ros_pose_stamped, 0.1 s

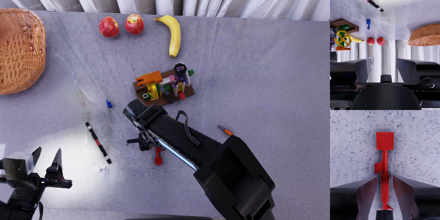R 306 21 15, 0 0 -100, -11 99 0, 24. L 256 285 191, 91 -10 -41, 10 99 0, 48. Camera 156 -5 766, 34 -1 -94, -3 -100 0
right_pose: {position: {x: 0.3059, y: 0.0208, z: 0.0152}, orientation: {x: 0.056, y: -0.998, z: 0.002, w: 0.001}}
right_gripper: {position: 0.0242}
left_pose: {position: {x: 0.2564, y: 0.2848, z: 0.1910}, orientation: {x: 0.043, y: 0.838, z: -0.029, w: 0.543}}
left_gripper: {position: 0.0484}

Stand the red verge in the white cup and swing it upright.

right_pose: {position: {x: 0.3076, y: 0.0215, z: 0.0155}, orientation: {x: 0.057, y: -0.998, z: 0.002, w: 0.002}}
right_gripper: {position: 0.0222}
left_pose: {position: {x: 0.2564, y: 0.2848, z: 0.1909}, orientation: {x: 0.043, y: 0.838, z: -0.029, w: 0.543}}
left_gripper: {position: 0.0494}
